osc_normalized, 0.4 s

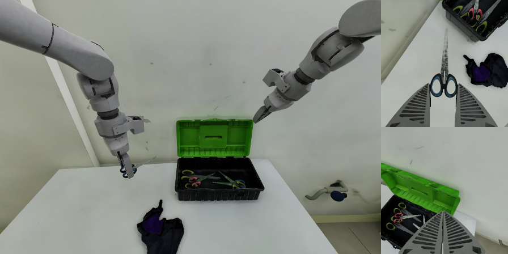R 630 -257 316, 48 22 -85, 42 -91 0, 0. L 478 273 187, 5 2 -100, -76 -65 -5, 61. Base. Camera 46 26 626, 86 0 -50, -1 -100 -1

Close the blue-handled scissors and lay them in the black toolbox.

[0.000, 0.000, 0.000, 0.000, 0.000, 0.000, 1.00, 0.372, -0.858, -0.014, -0.069, -0.084, -0.040, 0.10, 0.000, 0.000, 0.000]
